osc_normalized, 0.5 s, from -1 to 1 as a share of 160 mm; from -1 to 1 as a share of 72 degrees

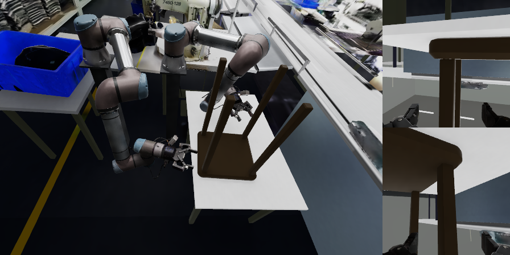R -323 -678 9, -87 -43 -22, 43 -90 3, 88. L -574 -368 -52, -26 -97 2, 97 -26 -1, 88. Camera -1012 -243 724, 64 -11 -76, -3 -99 11

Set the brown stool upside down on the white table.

[-0.006, -0.001, 0.000, 0.000, -0.002, 0.001, -1.00, 0.000, -0.004, 0.001, 0.000, 0.000, 0.000, -1.00]
